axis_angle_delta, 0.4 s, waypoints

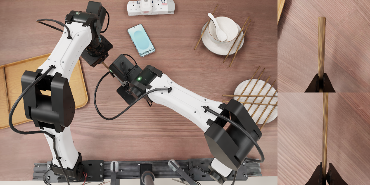R 277 57 93, 24 22 -95, 68 -73 1, 4. L 391 164 97, 1 -2 -100, 69 -72 2, 5. Camera 16 18 889, 30 1 -95, -1 -100 -1

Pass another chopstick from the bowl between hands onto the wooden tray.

right position: -0.2 -0.5 1.2; rotation: 0.14 0.29 0.95 0.9; gripper: 2.4
left position: 0.4 1.2 -0.9; rotation: 0.04 0.92 0.39 1.2; gripper: 0.0
